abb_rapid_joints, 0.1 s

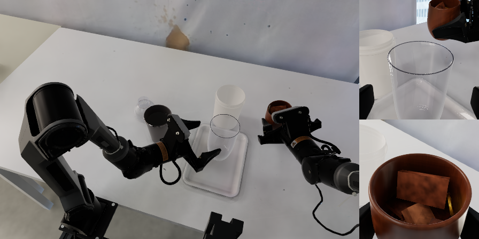R joints 24 90 -31 -2 -30 -12, 378 -149 155, 85 34 -40, 45 -86 24, 75. L joints -45 94 -14 0 -64 -1, 258 40 143, 69 -69 -21, -70 -71 0, 99. Camera -125 1 727, 58 18 -80, 29 -96 0
T_ROB_R: MoveAbsJ [23.8,89.8,-31.3,-2.2,-29.9,-12.1], vmax, fine, tool0;
T_ROB_R: g_MoveTo 75.4;
T_ROB_L: MoveAbsJ [-44.8,93.9,-14.5,0.1,-63.9,-0.7], vmax, fine, tool0;
T_ROB_L: g_MoveTo 99.4;

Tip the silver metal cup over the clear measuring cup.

T_ROB_R: MoveAbsJ [31.1,81.7,-37.3,2.1,-10.7,-31.5], vmax, fine, tool0;
T_ROB_R: g_MoveTo 63.1;
T_ROB_L: MoveAbsJ [-45.0,92.4,-13.6,-0.6,-63.1,-0.5], vmax, fine, tool0;
T_ROB_L: g_MoveTo 99.8;
